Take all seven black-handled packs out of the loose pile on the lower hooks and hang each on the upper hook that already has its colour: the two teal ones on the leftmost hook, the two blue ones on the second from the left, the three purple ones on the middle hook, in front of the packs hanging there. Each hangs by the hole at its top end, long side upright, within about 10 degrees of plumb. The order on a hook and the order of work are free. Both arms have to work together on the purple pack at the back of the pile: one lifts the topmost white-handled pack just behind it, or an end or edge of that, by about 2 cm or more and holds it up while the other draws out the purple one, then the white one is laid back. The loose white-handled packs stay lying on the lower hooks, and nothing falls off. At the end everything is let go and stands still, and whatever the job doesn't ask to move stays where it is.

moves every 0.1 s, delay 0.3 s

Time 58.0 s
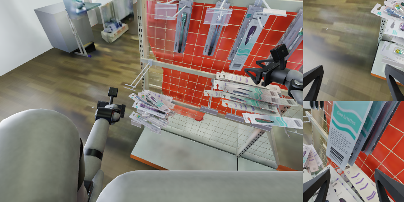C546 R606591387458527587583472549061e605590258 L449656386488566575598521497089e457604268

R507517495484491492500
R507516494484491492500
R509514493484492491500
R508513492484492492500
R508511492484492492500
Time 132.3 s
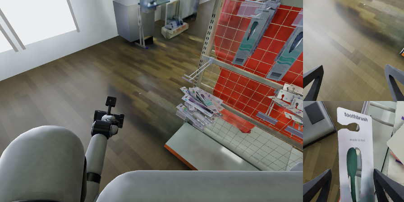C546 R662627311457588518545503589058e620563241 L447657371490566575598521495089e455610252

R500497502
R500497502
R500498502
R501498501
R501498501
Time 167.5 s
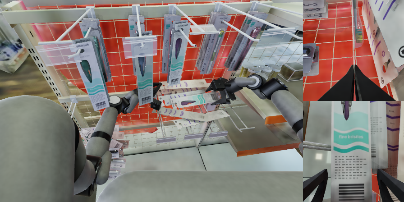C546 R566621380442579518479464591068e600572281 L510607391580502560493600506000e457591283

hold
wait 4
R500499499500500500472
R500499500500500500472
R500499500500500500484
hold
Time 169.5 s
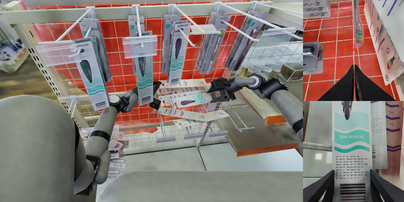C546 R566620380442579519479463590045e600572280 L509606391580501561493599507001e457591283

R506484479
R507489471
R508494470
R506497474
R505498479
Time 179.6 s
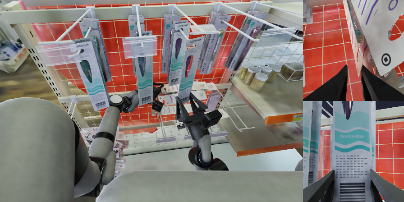C546 R524580343465449579591500541045e574601228 L511613391579514560482598502019e460592283

R498497509501503500500 L498499497
R499499504 L497499496
R499500502 L495500495
Re491500497 L493500495
Re490500496 L494500495
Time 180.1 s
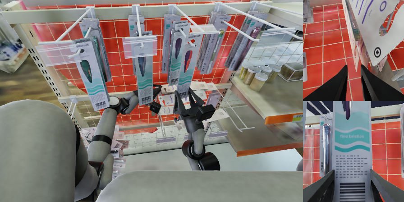C546 R524580349472448581594501533045e566604232 L509613389578514560481598501019e459593280

L494499495
L497499496
R498498500 L499500498
R499498500
R500498500
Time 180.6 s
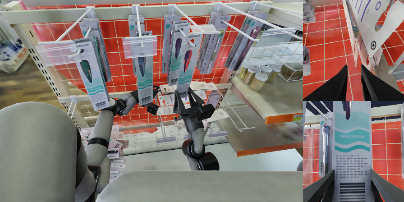C546 R524580350472448580594500533045e563604231 L506613387579514560482598501019e458594278

hold
R499498499
hold
hold
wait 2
R500499500500500500518 L489497490503500496500
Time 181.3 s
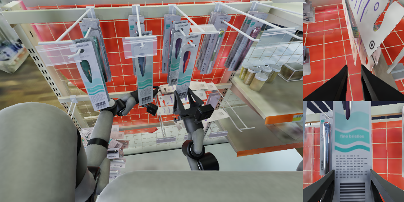C546 R524581350471449581594500533045e563604231 L506613386579514560481598501019e457595277

R500499500500500500518 L478494480506500492500
R500499500500500500511 L476497481505500492500
R503503490 L481503477499497494500
R506507480 L485502471494494495500
R506507478 L488505472493495496500
R505507476 L491506470496497498500
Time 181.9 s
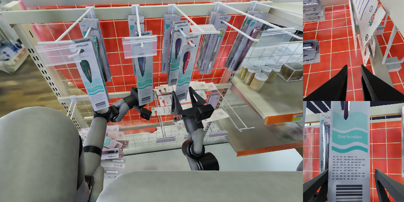C546 R524581350472449581594500533061e563604230 L499611380579504561490599506019e454597271

R506505473 L491497468500497501500
R506507472 L492493467502497501500
R506509471 L492496466500498501500
R507507470e518488482 L491494467498499502500
R506507473e519488485 L491492470
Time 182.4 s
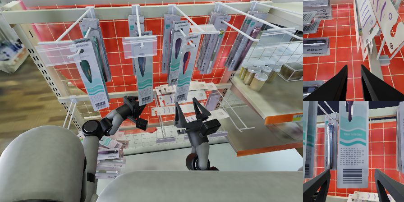C546 R527585339472449581594500533061e566601221 L494610365575503566494600502019e455602254

R503504483 L496496481
R501500492 L496498485498502501500
R501497497 L494495485497503501500
R501496499 L493492486498503501500
R501496499 L496496488498503500500
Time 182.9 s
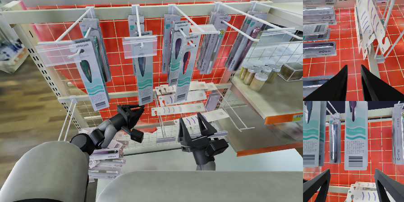C546 R529589328472450582594500533061e571597214 L490607352575506566492600500019e454603239

R501496499 L497497491498502500500
R501496499 L497496493
R501497499 L497496493499501501500
R501498499e506498502 L497497493498501501500e492495494
Re505498502 L497497493
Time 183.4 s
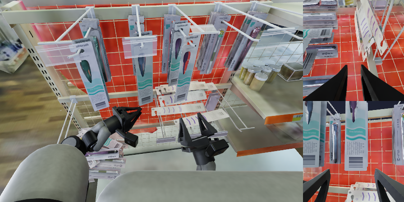C546 R529589327472449581594500533061e571597213 L488605346578508563492600497019e450602236

L497497494499501501500
R499498501 L498499498
R500498501
hold
hold
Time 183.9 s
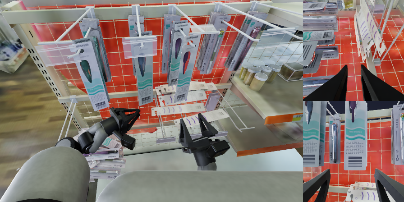C546 R529589327472449581594500533061e572597213 L487604343579510561491599495019e447600234

hold
hold
hold
hold
hold
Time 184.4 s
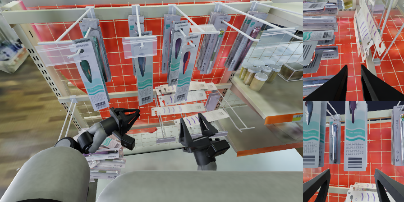C546 R529589327472449581594500533061e572597214 L487604343579510561491599495019e447600234

hold
hold
hold
hold
hold
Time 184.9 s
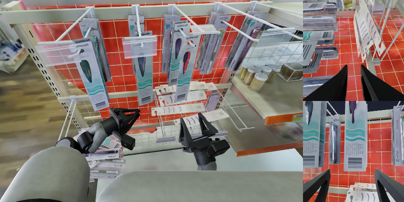C546 R529588327472449581594500533061e572597214 L487604343579510561491599495019e447600234

hold
hold
hold
hold
hold
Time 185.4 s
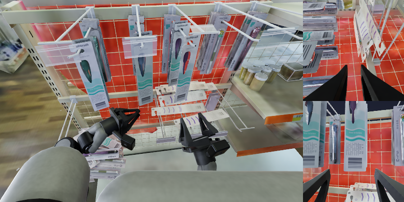C546 R529588327472449581594500533061e572597214 L487604343579510561491599495019e447600234

done
